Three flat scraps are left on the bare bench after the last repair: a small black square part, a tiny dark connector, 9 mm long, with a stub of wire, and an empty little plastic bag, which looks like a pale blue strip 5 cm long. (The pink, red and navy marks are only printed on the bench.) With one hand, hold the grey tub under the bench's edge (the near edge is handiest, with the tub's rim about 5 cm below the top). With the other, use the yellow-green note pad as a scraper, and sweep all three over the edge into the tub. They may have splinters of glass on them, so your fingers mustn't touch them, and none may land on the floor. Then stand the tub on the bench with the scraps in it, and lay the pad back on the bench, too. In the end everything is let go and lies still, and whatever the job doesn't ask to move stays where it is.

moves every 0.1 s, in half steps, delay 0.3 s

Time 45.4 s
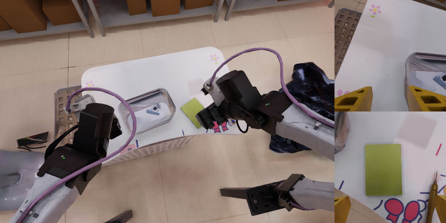C569 R537653313471588539579499561089 L452642299481574565588484544035

hold
hold
hold
hold
hold
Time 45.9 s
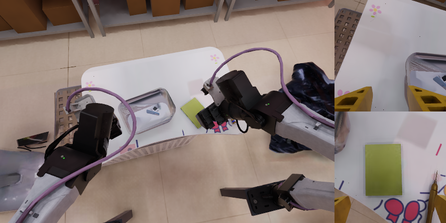C569 R537653313471588539579499561089 L452642299481574565588484544035

hold
hold
hold
hold
hold
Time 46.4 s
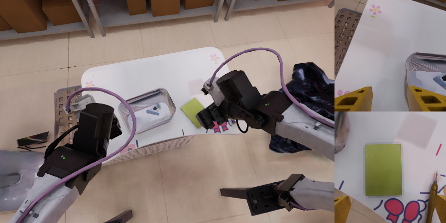C569 R537653313471588539579499561089 L452642299481574565588484544035

done
